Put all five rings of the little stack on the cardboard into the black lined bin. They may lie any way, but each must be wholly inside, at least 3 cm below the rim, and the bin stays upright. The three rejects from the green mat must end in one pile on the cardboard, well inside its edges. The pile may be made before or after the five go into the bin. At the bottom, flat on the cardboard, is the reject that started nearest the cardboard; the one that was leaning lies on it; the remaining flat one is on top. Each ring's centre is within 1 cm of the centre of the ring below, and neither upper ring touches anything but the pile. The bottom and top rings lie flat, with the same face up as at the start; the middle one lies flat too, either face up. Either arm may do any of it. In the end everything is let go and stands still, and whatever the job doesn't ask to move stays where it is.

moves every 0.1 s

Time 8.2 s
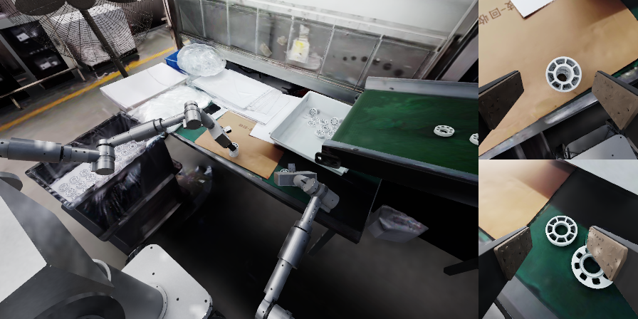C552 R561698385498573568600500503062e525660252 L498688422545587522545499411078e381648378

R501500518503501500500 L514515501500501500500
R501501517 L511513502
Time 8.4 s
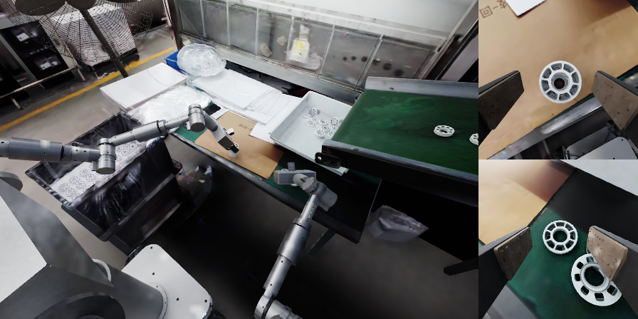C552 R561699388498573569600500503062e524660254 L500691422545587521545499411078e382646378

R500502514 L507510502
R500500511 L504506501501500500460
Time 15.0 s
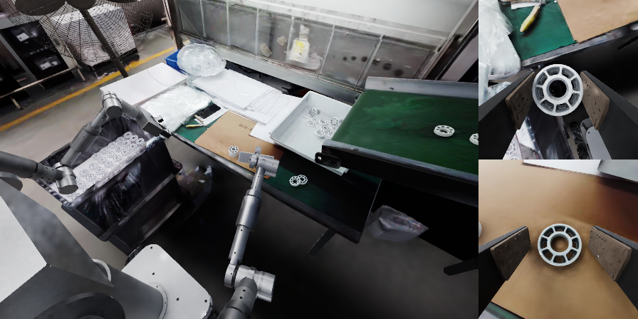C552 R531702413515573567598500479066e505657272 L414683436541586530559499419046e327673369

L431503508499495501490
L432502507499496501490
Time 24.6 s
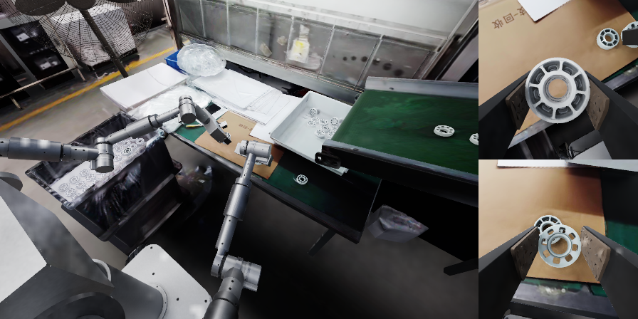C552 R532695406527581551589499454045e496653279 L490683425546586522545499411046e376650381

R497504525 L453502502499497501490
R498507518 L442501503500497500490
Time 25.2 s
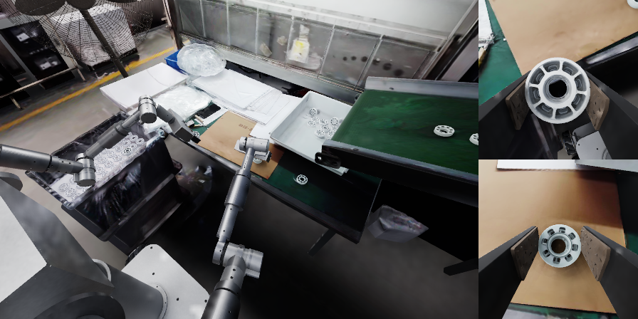C552 R531698413527581551589499454050e497648284 L451683427543586525552499414046e350667375

R501501501500500500522 L431505503499495501490
R500500500500500500512 L431504503499495500490
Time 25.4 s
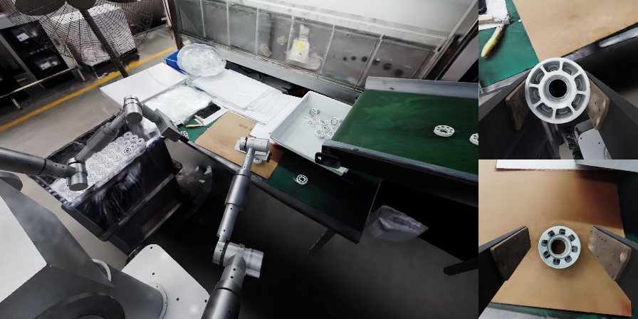C552 R532699413527581551589499454066e497648284 L441683427543587526554499416046e343669373

L432502502500496500490
L432504502500496501490
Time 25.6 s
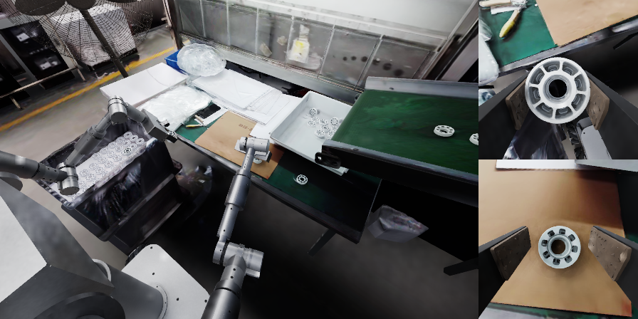C552 R532699413527581551589499454066e497648284 L426683428542586528556499417046e333672370

L432504502499496501490
L431504502499496501490
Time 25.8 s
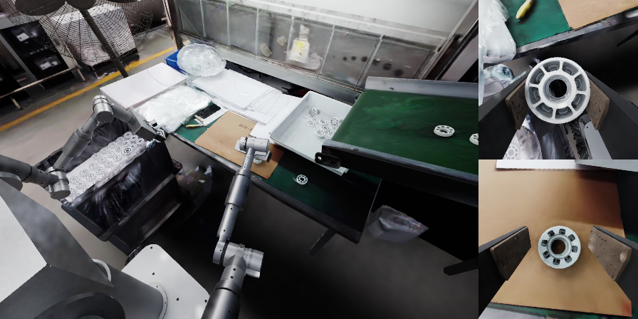C552 R532699413527581551589499454066e497648284 L408683429541587529559499419046e321674365

L431503502500495500490
L433502502500495500490
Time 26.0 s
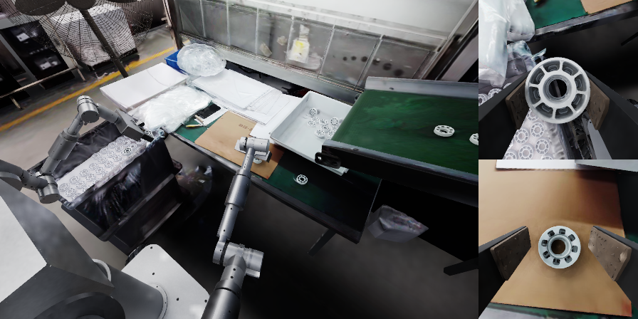C552 R532699413527581551589499454066e497648284 L394683429540586530562499421046e311675359

L432503502499496501490
L432502502500496501490
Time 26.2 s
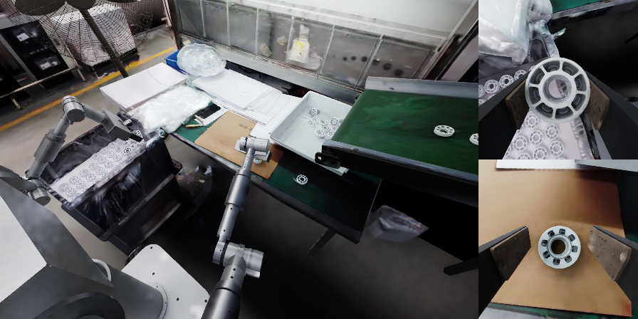C552 R532699413527581551589499454066e497648284 L380683430539587531564499423046e302674354

L432502502500495500490
L434511501499496500490
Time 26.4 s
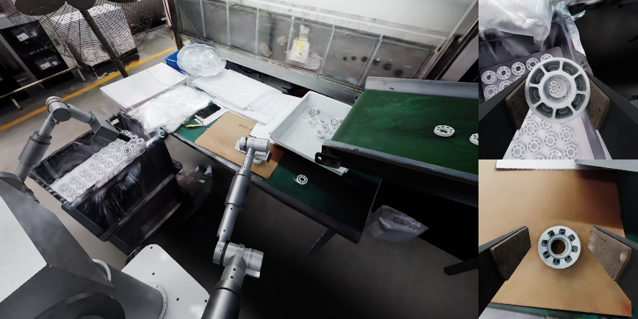C552 R532699413527581551589499454066e497648284 L365684431538586533566499425046e294672347

L433518502499496501490
L444535500500497501490
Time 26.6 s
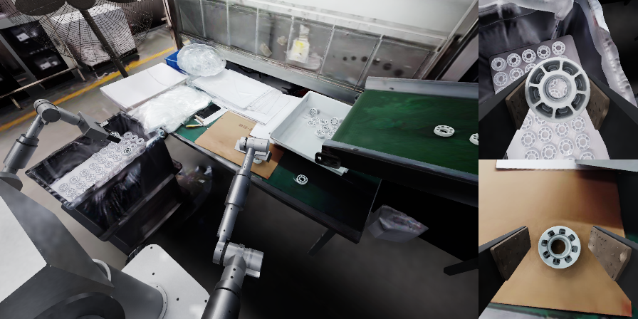C552 R532699413527581551589499454066e497648284 L352688432537586534567500426046e287670338

L456549500
L473556499
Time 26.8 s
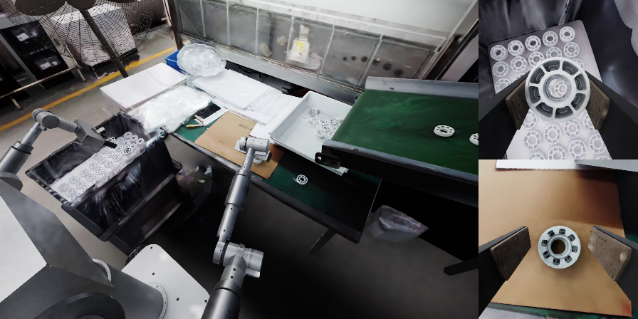C552 R532699413527581551589499454066e497648284 L344699432537586535568501426046e285668328

L484560498
L491552498
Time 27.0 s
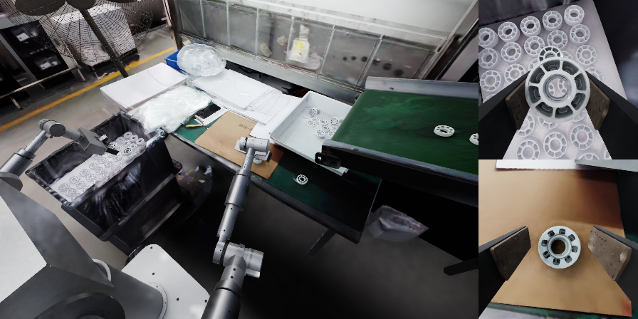C552 R532699413527581551589499454066e497648284 L342712431537586534568500426046e286667322

L493543498
L496530499
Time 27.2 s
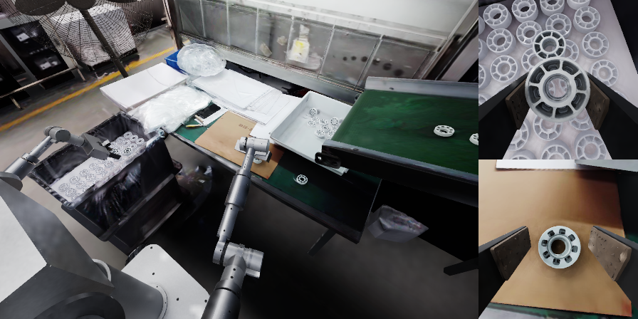C552 R532699413527581551589499454066e497648284 L341720431537586534568500426046e286667319

L498519500
L499511500
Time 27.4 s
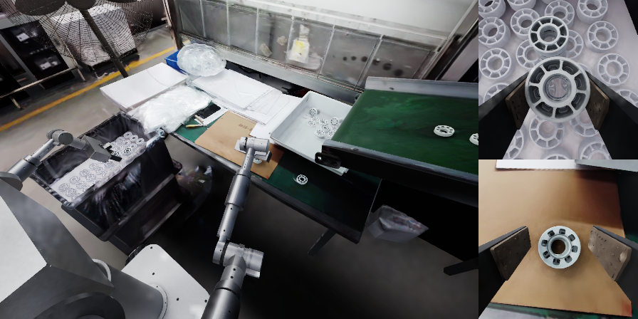C552 R532699413527581551589499454066e497648284 L340723431537586534568500427046e287667319

L500506500
L500503500499500500518
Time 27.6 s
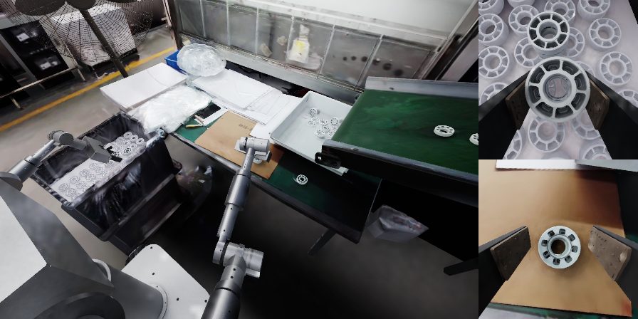C552 R532699413527581551589499454066e497648284 L340724431537586534568500427046e287667318

L500501500500500500518
L501500500500500500510
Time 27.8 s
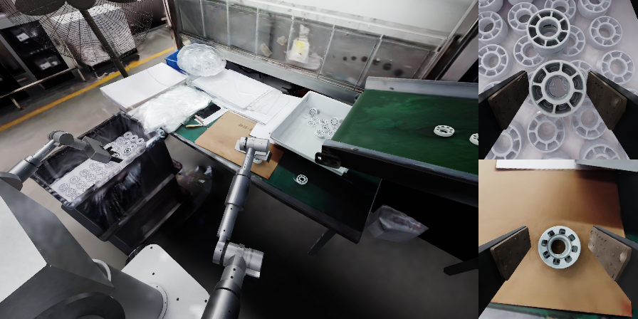C552 R532699413527581551589499454066e497648284 L340724431537587534568500427063e287667318

hold
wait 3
R500492499 L498493498
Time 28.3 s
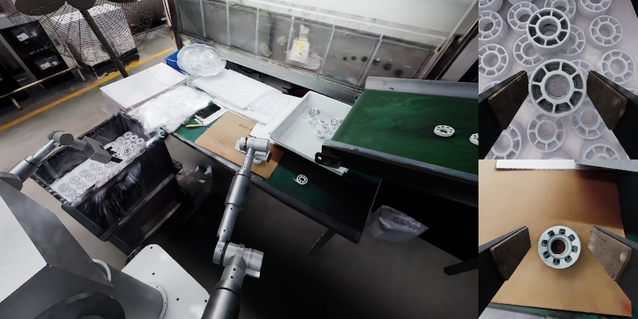C552 R532698413527581551589499454066e497648284 L340724431537587533568499427063e287667318

R500483497500502500500 L497484497
R513482486500505500500 L495470495
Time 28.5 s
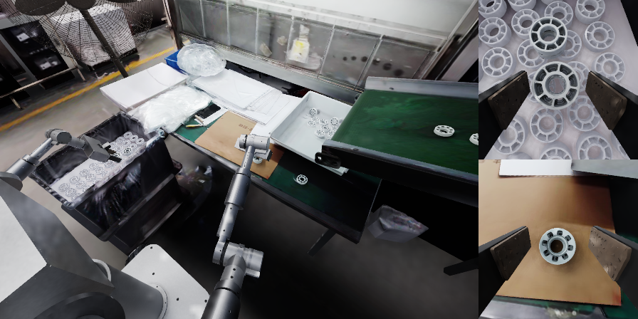C552 R533694412528581551588499452066e497648284 L340719430537587533568499427063e286667318

R526485475500506500500 L491461492
R538493467500507500500 L488455490
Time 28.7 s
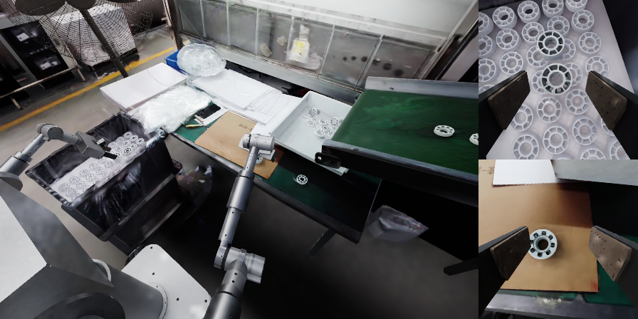C552 R539691406531581550585500448066e499651281 L338710428537587533568499427063e283666318

R545499462500507500500 L485452487
R547501460500507500500 L484460487
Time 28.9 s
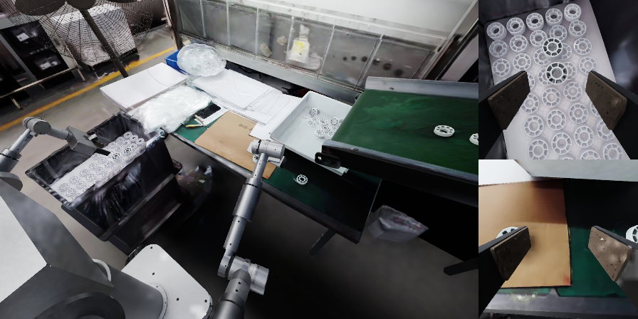C552 R549690397534581548582499443066e501654276 L334700425537587534568499426063e280664318

R547502460500508500500 L485470488
R545502462499508500500 L490479491
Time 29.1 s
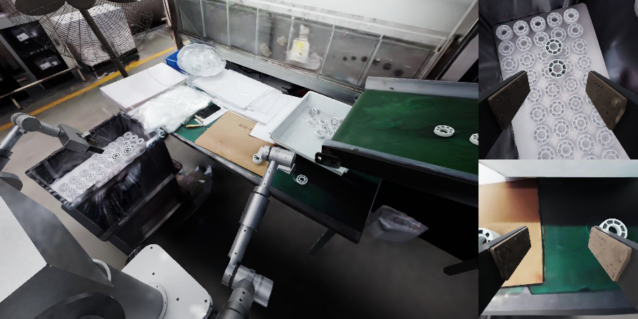C552 R559691389536581546579499438066e504657272 L332694423537587534568500427063e278662317

R544502463499507500500 L493487494
R538504471500505500500 L497494497
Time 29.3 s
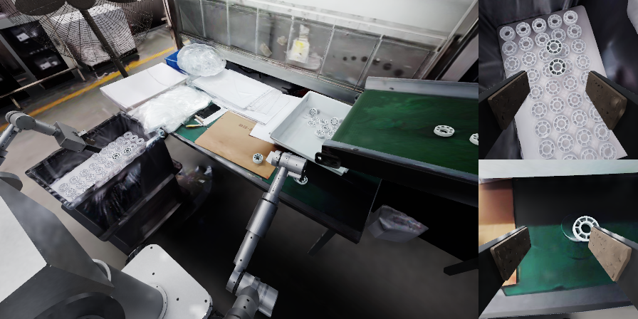C552 R568691382539581543576499434066e507659269 L330692422537587534568500427063e277661317

R533507477500504500500
R521509489
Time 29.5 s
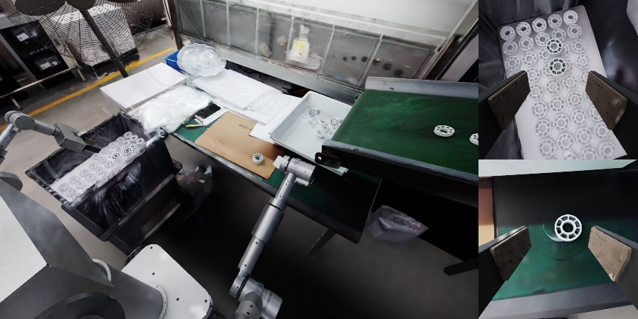C552 R574693377540582542574499433066e509660266 L330692422537587534568500427063e277661316

R512510499
R505506501
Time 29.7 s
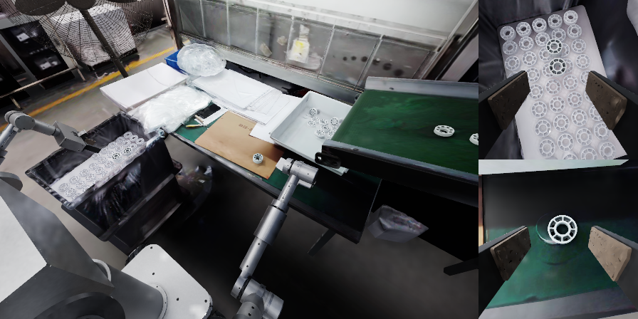C552 R575695377540582542574499432066e510660266 L330692422537587534568500427063e277661316

hold
hold
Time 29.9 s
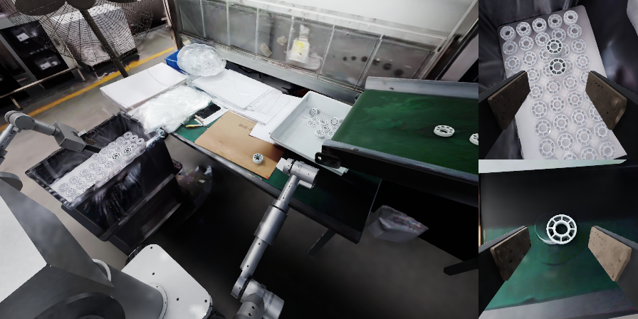C552 R576695377540582542574499432066e510659266 L330692422537587534568500427063e277661316

hold
R503504503
R507508505
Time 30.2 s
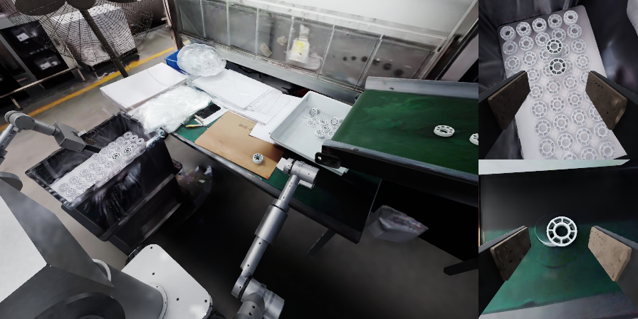C552 R577696378540581542574499432066e510659266 L330692422537587534568500427063e277661316

R510513508
R512517511
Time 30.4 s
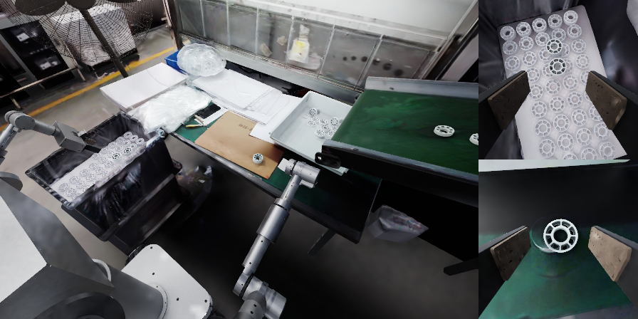C552 R579699380540581542574499432066e511658267 L330692422537587534568500427063e277661316

R509514509
R506511506
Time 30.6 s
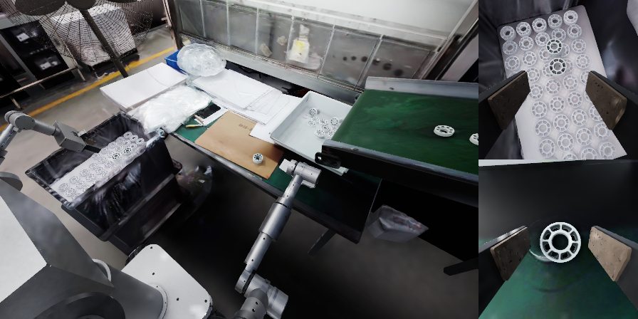C552 R581702381540582542574499433066e512657268 L330692422537587534568500427063e277661316

R503506503500500500465
R501502501500500500465
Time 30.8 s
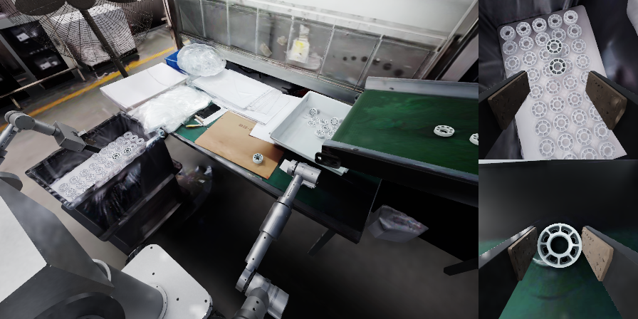C552 R581703382540582542574499433047e513656269 L330692422537587534568500427063e277661316

R500501500500500500484
R500500500500500500487
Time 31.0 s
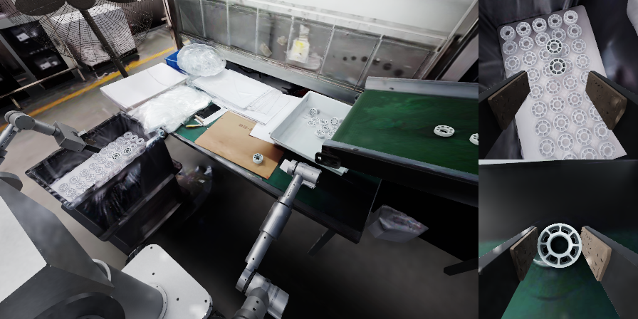C552 R581703382540582542574499433046e513656269 L330692422537587534568500427063e277661316

R500500500500500500487
R500500500500500500487
R494492502500499500490
R489485504500498500490
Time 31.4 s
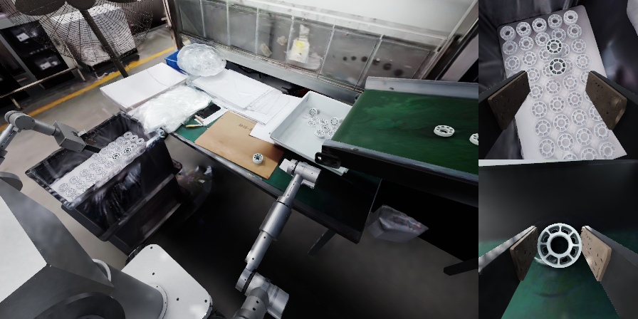C552 R581702382539582542574499433046e513656269 L330692422537587534568500427063e277661316

R473481511500495500490
R459479516500493500490
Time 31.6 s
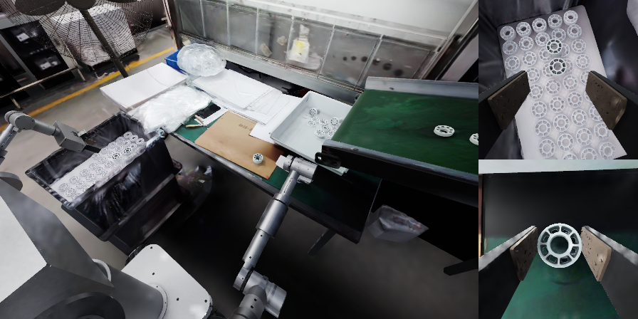C552 R574697385538582544577499436046e510656270 L330692422537587534568500427063e277661316

R448485520500492500490
R442492522500492500490
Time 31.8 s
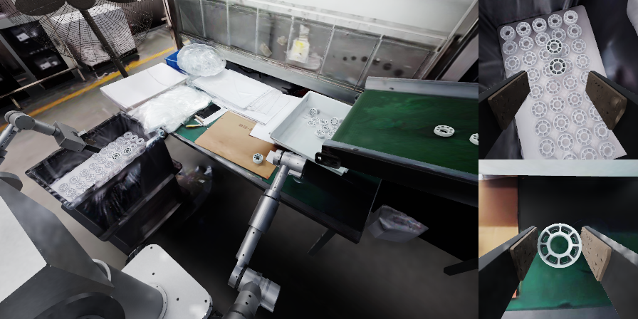C552 R562694390535581546581499441046e506656272 L330692422537587534568500427063e277661316

R440495522500492500490
R439496522500491500490
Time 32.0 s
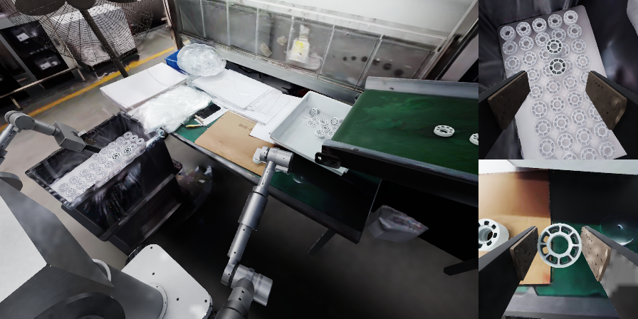C552 R549693395532582548585499447046e502657274 L330692422537587534568500427063e277661316

R449495519500493500490
R458496515500494500490
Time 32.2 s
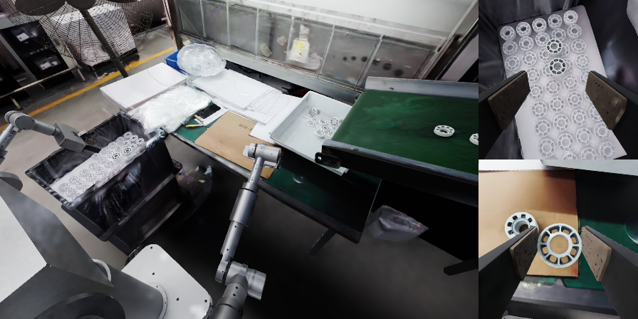C552 R539692399529581550587499451046e498656275 L330692422537587534568500427063e277661316

R471497511500496500490
R482498507500498500490
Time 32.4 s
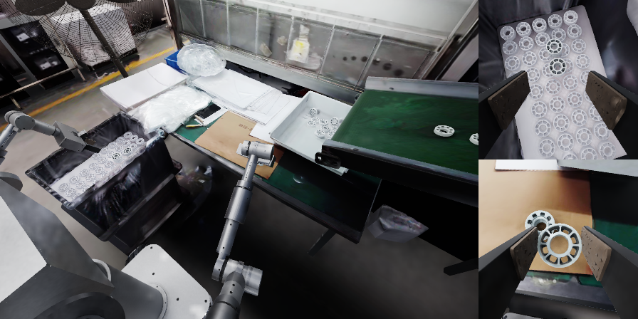C552 R533691401528581551589499453046e496656276 L330692422537587534568500427063e277661316

R491499503
R498500501
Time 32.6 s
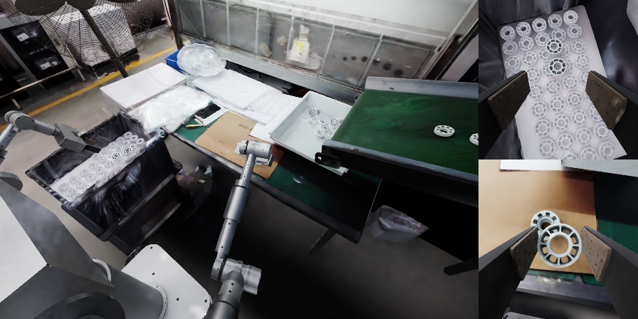C552 R532691401528581551589499454046e496656277 L330692422537587534568500427063e277661316

hold
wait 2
R499501507
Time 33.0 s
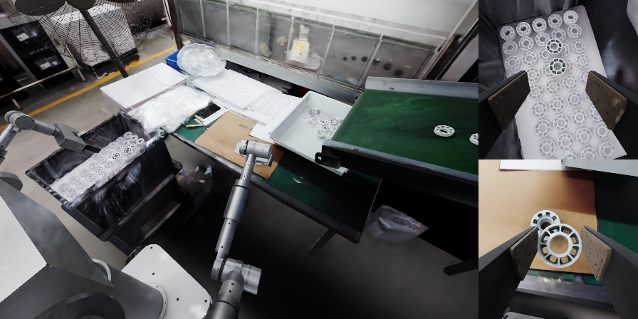C552 R532692402528582551589499454046e496655277 L330692422537587534568500427063e277661316

R498502514
R498503521
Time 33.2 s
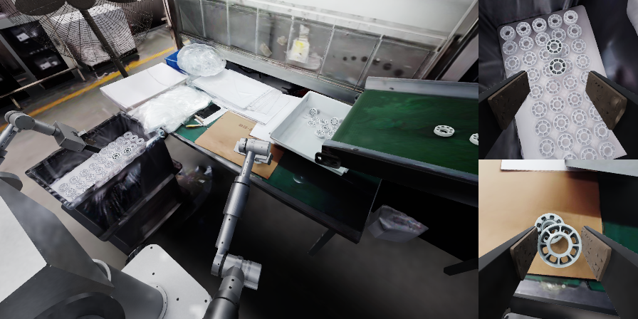C552 R531692405528582551589499454046e496653280 L330692422537587534568500427063e277661316

R499504525
R500507518
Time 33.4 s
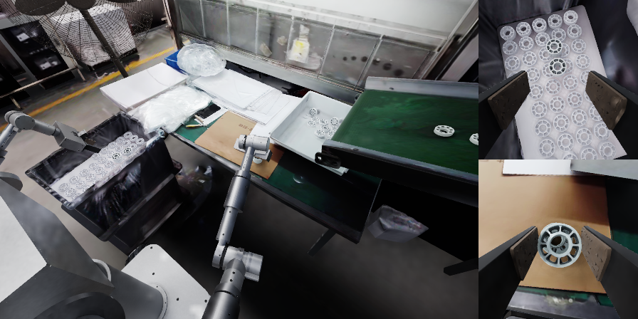C552 R531693409528582551589499454046e497650283 L330692422537587534568500427063e277661316

R501509510
R501506506
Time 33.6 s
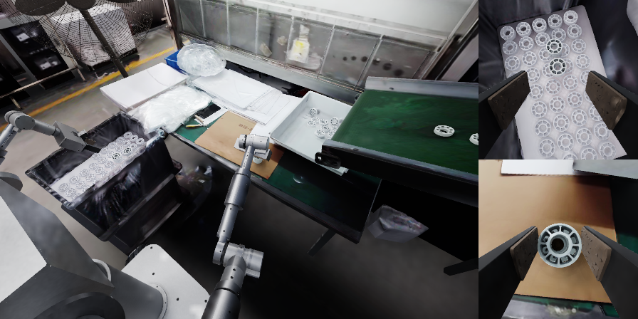C552 R531695412528582551589499454046e497648284 L330692422537587534568500427063e277661316

R500505502
R500502501500500500522
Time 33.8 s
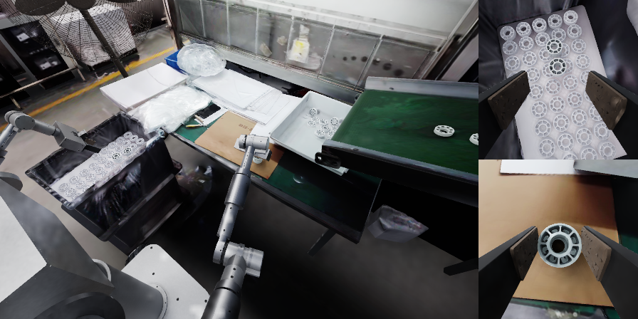C552 R531696412528582551589499454051e497648285 L330692422537587534568500427063e277661316

R501501500500500500521
R501500500500500500511
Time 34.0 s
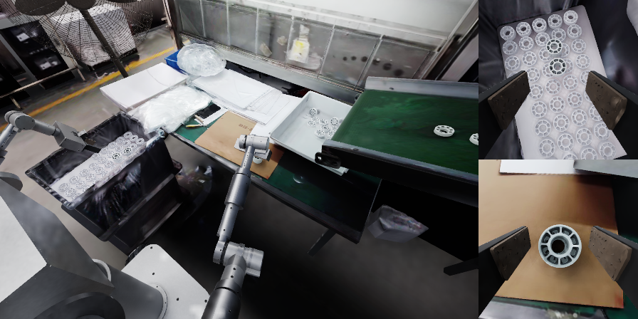C552 R532696413528582551589499454067e497648285 L330692422537587534568500427063e277661316

hold
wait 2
R498494496
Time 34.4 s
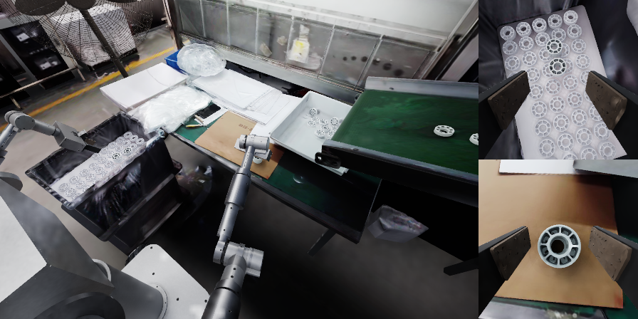C552 R532696412528582551589499454067e497648284 L330692422537587534568500427063e277661316

R496487493
R491484483
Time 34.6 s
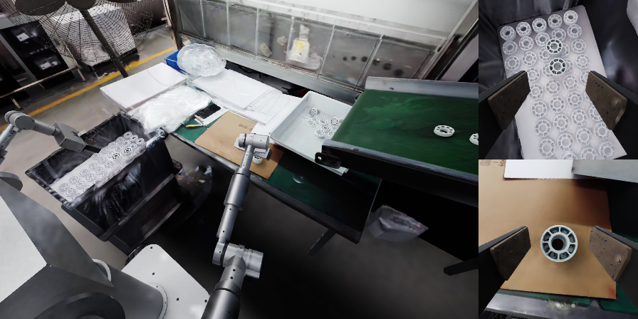C552 R530692410528581551589499453067e496649283 L330692422537587534568500427063e277661316

R486482474
R485485472
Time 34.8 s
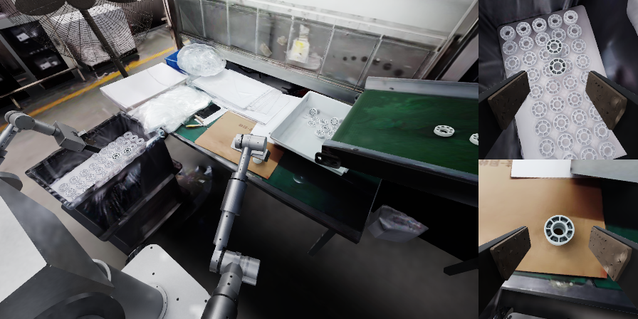C552 R527688405528581551589499453067e494653280 L330692422537587534568500427063e277661316

R486490473
R490495481
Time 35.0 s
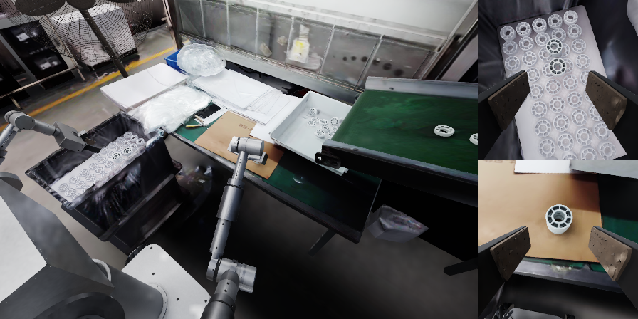C552 R525686399528581551589499453067e492656276 L330692422537587534568500427063e277661316

R494498487
R497499494
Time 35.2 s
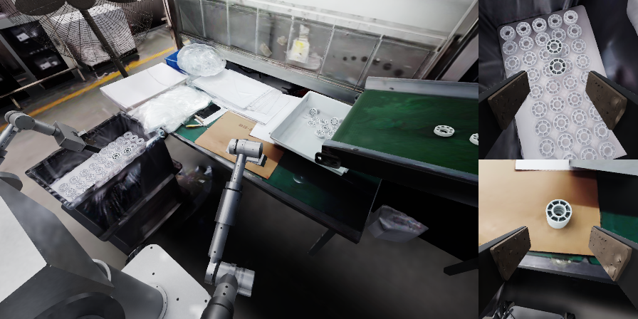C552 R524686397528581551589499453067e491658275 L330692422537587534568500427063e277661316

hold
hold
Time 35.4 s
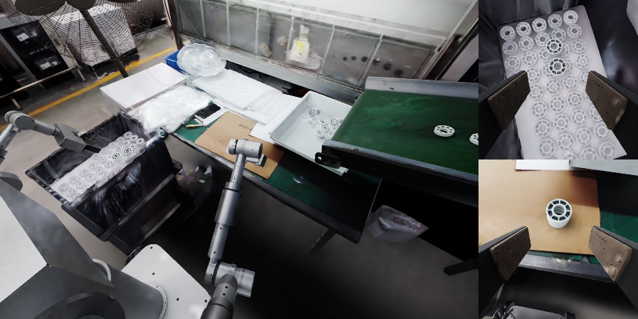C552 R523686397528581551589499454067e491658275 L330692422537587534568500427063e277661316

hold
hold
